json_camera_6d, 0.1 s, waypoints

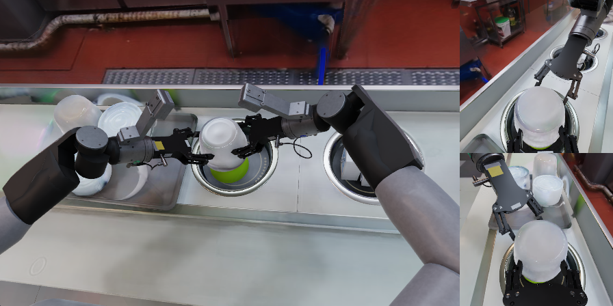R 24 -35 857, -71 17 69, 21 -88 43, 65. L -67 -19 864, 78 -6 62, 43 76 -48, 66. Camera 961, -16 -47 -87
{"right": {"position": [0.024, -0.035, 0.857], "rotation": [-0.675, -0.449, -0.586, 0.208, -0.877, 0.432], "gripper": 0.065}, "left": {"position": [-0.067, -0.019, 0.864], "rotation": [0.443, -0.647, -0.621, 0.434, 0.760, -0.483], "gripper": 0.066}}

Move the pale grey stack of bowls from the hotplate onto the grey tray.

{"right": {"position": [0.014, -0.038, 0.840], "rotation": [-0.672, -0.442, -0.594, 0.186, -0.878, 0.442], "gripper": 0.064}, "left": {"position": [-0.064, -0.025, 0.845], "rotation": [0.440, -0.643, -0.626, 0.420, 0.764, -0.490], "gripper": 0.064}}
